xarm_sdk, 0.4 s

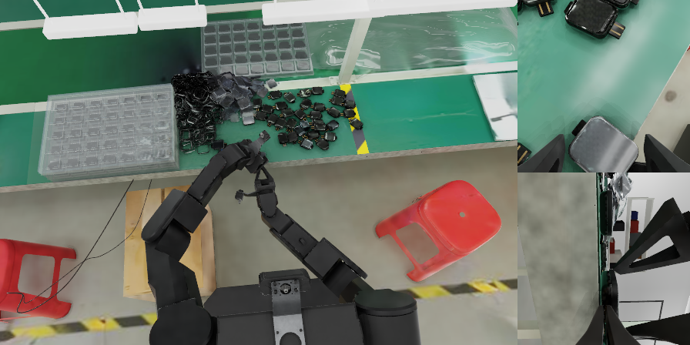R 532 6 3, 100 8 0, 0 -1 100, 2. L 568 4 26, 34 -50 -80, -83 -56 0, 55. Camera 36 41 1165, 38 -2 -92, -9 -100 -2
right.set_servo_cartesian([531.6, 5.8, 2.9, 89.9, -0.8, 94.4])
right.set_gripper_position(16)
left.set_servo_cartesian([568.1, 3.8, 25.8, 179.9, -37.2, -56.1])
left.set_gripper_position(467)

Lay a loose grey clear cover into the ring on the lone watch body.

right.set_servo_cartesian([531.6, 5.9, 3.1, 89.9, -0.8, 94.4])
right.set_gripper_position(0)
left.set_servo_cartesian([566.3, 8.5, 39.5, 179.9, -37.2, -56.1])
left.set_gripper_position(480)
